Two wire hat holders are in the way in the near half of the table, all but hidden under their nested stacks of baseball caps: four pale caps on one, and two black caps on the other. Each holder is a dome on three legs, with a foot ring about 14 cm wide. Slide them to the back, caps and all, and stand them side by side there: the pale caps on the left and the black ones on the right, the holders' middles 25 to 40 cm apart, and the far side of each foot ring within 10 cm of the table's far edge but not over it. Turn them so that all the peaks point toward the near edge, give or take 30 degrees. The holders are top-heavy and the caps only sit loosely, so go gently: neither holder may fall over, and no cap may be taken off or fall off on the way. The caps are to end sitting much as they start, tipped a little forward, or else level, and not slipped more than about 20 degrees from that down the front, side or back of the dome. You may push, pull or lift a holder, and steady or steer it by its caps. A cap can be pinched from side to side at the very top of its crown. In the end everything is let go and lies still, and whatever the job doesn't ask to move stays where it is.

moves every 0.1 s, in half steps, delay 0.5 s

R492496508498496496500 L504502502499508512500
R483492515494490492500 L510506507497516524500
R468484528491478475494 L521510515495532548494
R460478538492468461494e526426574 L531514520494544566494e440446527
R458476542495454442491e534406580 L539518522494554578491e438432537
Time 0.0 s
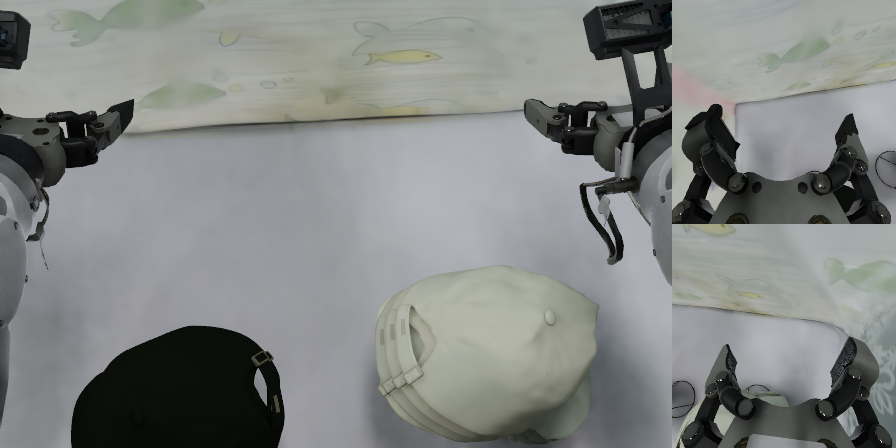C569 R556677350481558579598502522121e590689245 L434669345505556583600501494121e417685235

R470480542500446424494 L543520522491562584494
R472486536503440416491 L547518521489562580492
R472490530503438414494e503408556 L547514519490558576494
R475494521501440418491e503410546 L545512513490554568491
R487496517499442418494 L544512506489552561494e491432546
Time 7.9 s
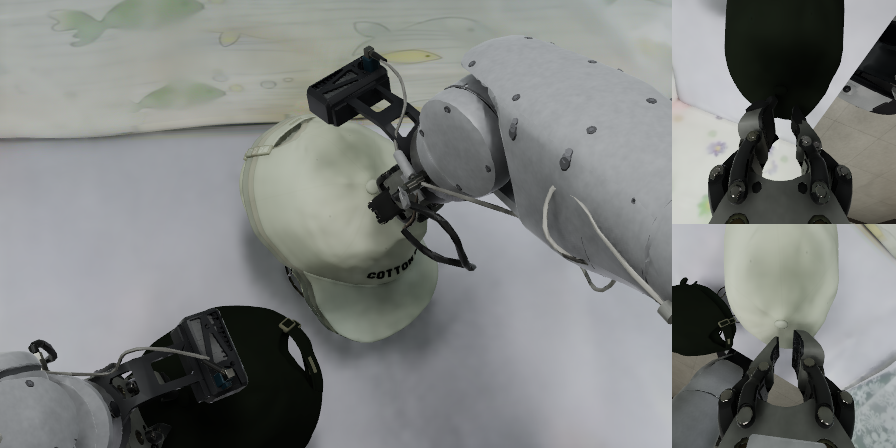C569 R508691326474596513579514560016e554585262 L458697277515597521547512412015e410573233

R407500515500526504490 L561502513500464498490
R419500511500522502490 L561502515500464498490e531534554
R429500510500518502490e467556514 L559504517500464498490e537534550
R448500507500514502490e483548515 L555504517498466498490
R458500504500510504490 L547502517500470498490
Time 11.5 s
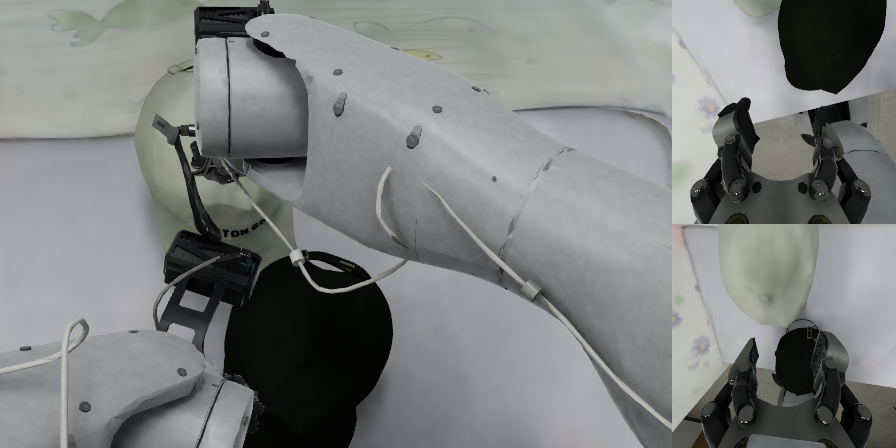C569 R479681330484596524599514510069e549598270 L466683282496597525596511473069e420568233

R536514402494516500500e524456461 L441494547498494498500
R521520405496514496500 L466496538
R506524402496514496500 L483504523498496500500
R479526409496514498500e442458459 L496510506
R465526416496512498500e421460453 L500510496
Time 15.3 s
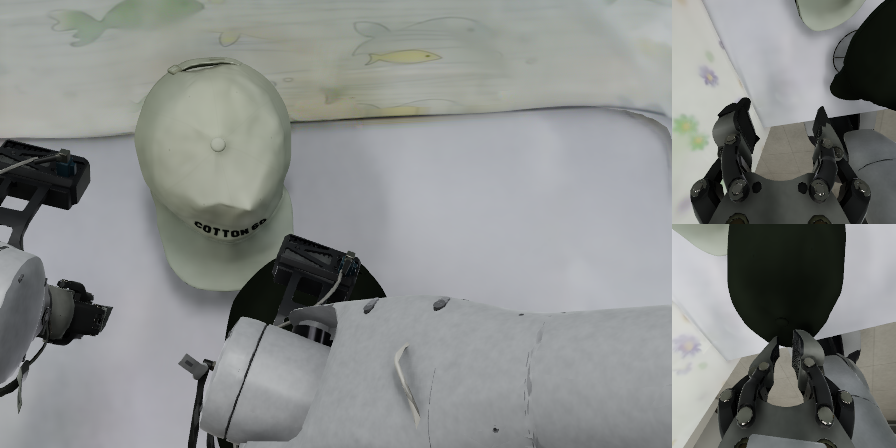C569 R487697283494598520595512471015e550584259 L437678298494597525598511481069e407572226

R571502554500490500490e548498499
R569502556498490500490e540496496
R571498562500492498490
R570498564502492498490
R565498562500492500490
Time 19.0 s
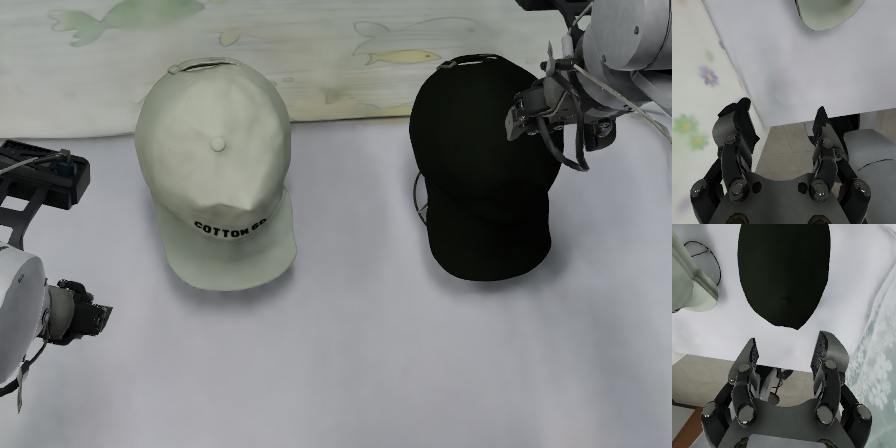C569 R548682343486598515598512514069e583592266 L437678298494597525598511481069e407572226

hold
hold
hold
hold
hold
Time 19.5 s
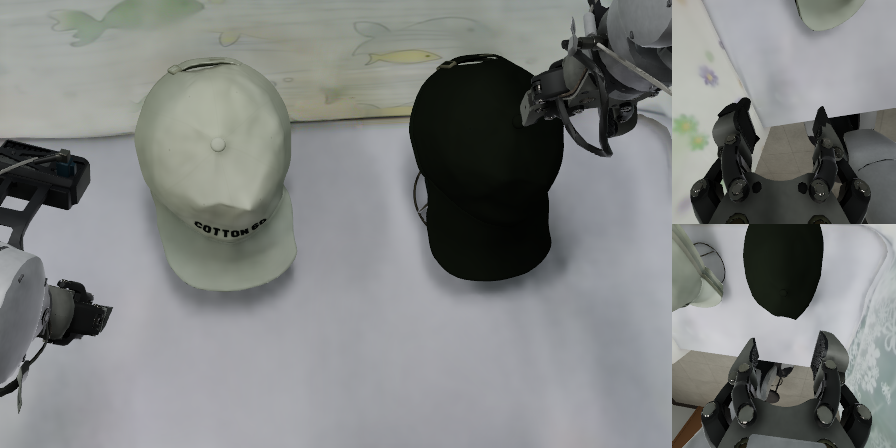C569 R549676342486598516598512514069e586590263 L437678298494597525598511481069e407572226

hold
hold
hold
hold
hold
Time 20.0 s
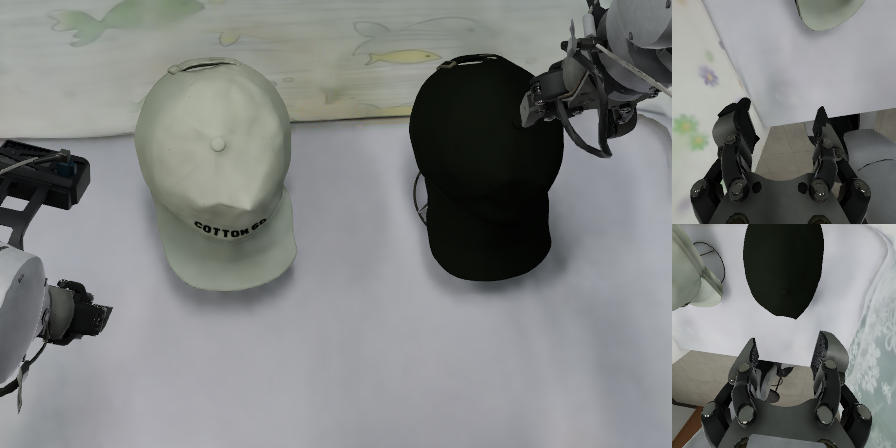C569 R549676342486598515598512514069e586590263 L437678298494597525598511481069e407572226

hold
hold
hold
hold
hold
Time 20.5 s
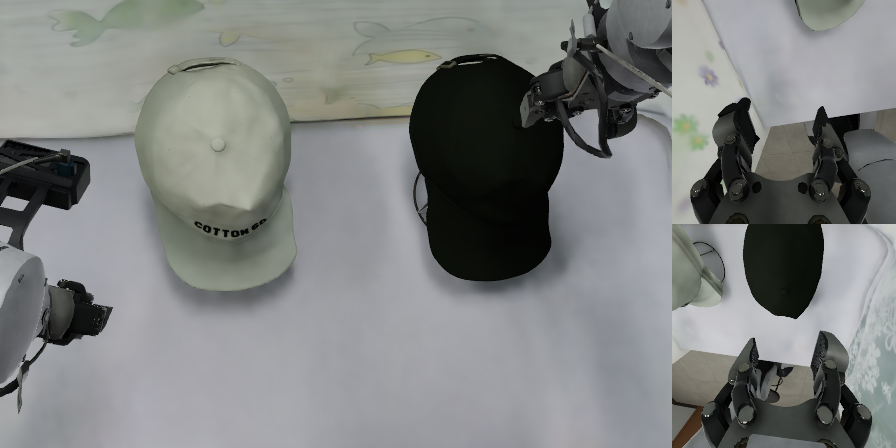C569 R549676342486598515598512514069e586590263 L437678298494597525598511481069e407572226

done
